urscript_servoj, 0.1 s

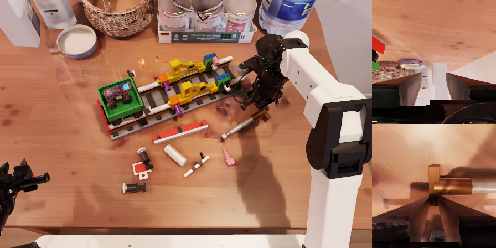R joints 8 133 110 -66 2 -26, 443 -231 29, 1 -2 -100, -57 82 -2, 12. L joints 13 23 26 -39 1 -1, 205 349 150, 79 20 -58, -25 97 0, 34. Camera 3 -4 784, 45 -2 -90, 2 -100 3
servoj([0.1317, 2.3162, 1.9141, -1.1508, 0.0433, -0.4468]) # right
rq_move(220) # right
servoj([0.2204, 0.3986, 0.4566, -0.6787, 0.0121, -0.0138]) # left
rq_move(155) # left

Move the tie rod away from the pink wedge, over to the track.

servoj([0.1292, 2.3285, 1.8936, -1.1249, 0.0318, -0.4552]) # right
rq_move(255) # right
rq_move(157) # left
